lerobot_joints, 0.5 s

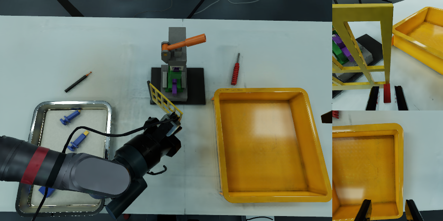R joints -10 -50 -21 -125 -53 109 -72, 249 -394 204, 6 -4 -100, -3 -100 4, 48. L joints -55 43 -100 -107 -49 53 -14, 251 -12 73, 62 -61 -49, -70 -71 0, 21. Camera 139 14 612, 29 0 -96, 1 -100 1
{"right_j1.pos": -9.8, "right_j2.pos": -49.7, "right_j3.pos": -20.9, "right_j4.pos": -125.2, "right_j5.pos": -53.0, "right_j6.pos": 109.3, "right_j7.pos": -71.6, "right_grip.pos": 100, "left_j1.pos": -54.8, "left_j2.pos": 43.0, "left_j3.pos": -100.5, "left_j4.pos": -106.8, "left_j5.pos": -49.2, "left_j6.pos": 52.6, "left_j7.pos": -13.9, "left_grip.pos": 44}

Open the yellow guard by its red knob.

{"right_j1.pos": -9.8, "right_j2.pos": -49.7, "right_j3.pos": -20.9, "right_j4.pos": -125.2, "right_j5.pos": -53.0, "right_j6.pos": 109.3, "right_j7.pos": -71.6, "right_grip.pos": 100, "left_j1.pos": -54.6, "left_j2.pos": 45.8, "left_j3.pos": -97.9, "left_j4.pos": -113.3, "left_j5.pos": -45.6, "left_j6.pos": 53.3, "left_j7.pos": -8.3, "left_grip.pos": 45}
